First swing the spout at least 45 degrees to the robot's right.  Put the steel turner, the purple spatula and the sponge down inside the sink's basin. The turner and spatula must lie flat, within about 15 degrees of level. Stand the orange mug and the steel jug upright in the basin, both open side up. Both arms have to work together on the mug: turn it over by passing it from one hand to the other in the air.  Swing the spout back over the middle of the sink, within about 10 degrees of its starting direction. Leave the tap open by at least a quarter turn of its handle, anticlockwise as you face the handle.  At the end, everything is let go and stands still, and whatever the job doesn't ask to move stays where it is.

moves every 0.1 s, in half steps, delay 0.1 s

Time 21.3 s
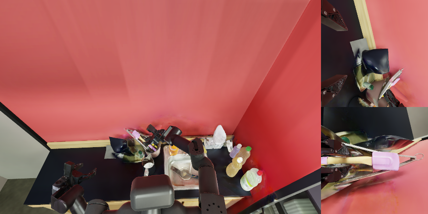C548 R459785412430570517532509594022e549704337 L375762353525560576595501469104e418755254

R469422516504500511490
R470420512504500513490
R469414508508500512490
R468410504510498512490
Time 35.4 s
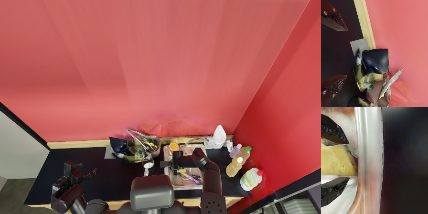C548 R525848377500599517497483598083e561715331 L375762353525560576595501469104e418755254

hold
hold
hold
R500464494498498501500
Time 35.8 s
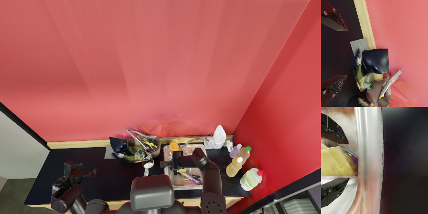C548 R525848377500599517497483598083e562713331 L375762353525560576595501469104e418755254

R500430487496494501500
R504388492497492503500
R505368490497490505500
R495358491497488505500
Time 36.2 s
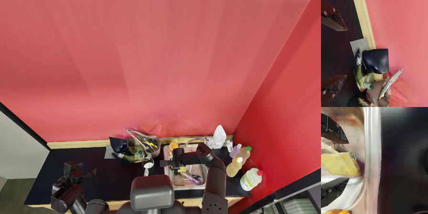C548 R524829372496599513492486599083e570701334 L375762353525560576595501469104e418755254

R486360490496486506500
R462366491494482508464
R446374494494478508464
R425384495493476511470
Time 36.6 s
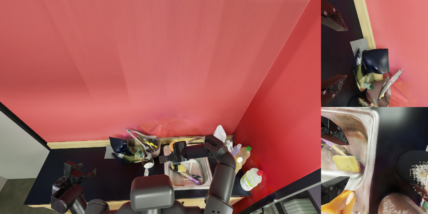C548 R517804368491599506480492598059e576682335 L375762353525560576595501469104e418755254

R413390496491474511488
R403396493491472511500
R399400492492472513500
R395428487492472513500
